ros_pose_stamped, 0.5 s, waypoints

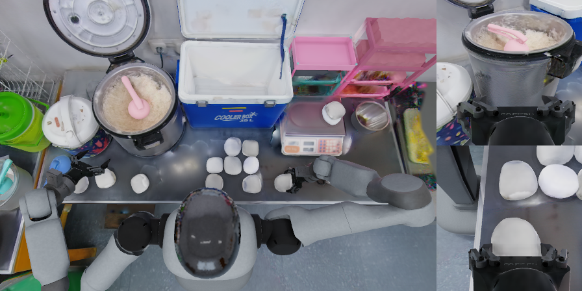R 237 -357 54, -2 33 -94, 100 4 -1, 82. L 303 472 286, 77 -29 -57, -37 -93 -2, 102. Camera -12 -14 1308, 33 -1 -94, 1 -100 1
right_pose: {position: {x: 0.2366, y: -0.3568, z: 0.0539}, orientation: {x: -0.683, y: -0.711, z: -0.113, w: 0.123}}
right_gripper: {position: 0.0818}
left_pose: {position: {x: 0.3026, y: 0.4721, z: 0.2857}, orientation: {x: 0.871, y: -0.170, z: 0.456, w: 0.076}}
left_gripper: {position: 0.1017}

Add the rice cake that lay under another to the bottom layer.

right_pose: {position: {x: 0.2407, y: -0.1630, z: 0.0798}, orientation: {x: -0.722, y: -0.671, z: -0.121, w: 0.118}}
right_gripper: {position: 0.0718}
left_gripper: {position: 0.1018}
